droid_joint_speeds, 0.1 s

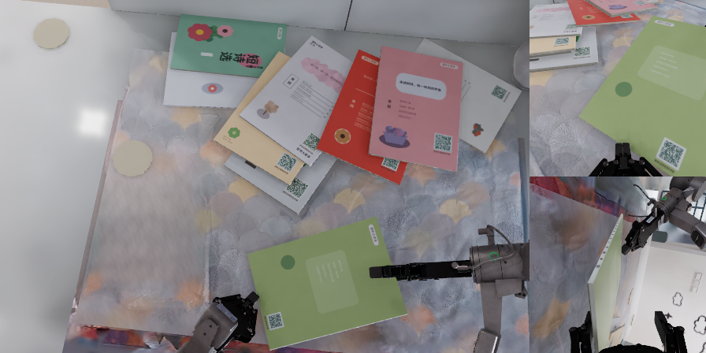R joints 61 66 -96 -85 -81 -48 -52, 326 -156 85, -10 92 -37, -14 36 92, 70. L joints 47 14 18 -123 11 10 -11, 274 51 10, 73 -52 -45, -58 -81 0, 0. Camera 163 19 962, 33 3 -94, 10 -99 0

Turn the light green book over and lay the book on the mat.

[0.01, 0.07, 0.01, -0.10, 0.04, 0.02, 0.09, 0.00, -0.01, -0.01, 0.00, 0.01, 0.01, 0.01, 0.00, 1.00]
